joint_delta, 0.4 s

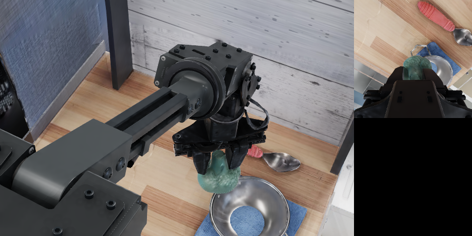R joints -2 9 19 2 61 -41, 314 -9 102, 0 0 -100, 60 -80 -1, 26. Camera 0 -115 626, 53 26 -81, 44 -90 0

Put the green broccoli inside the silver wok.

R400543539509425416474
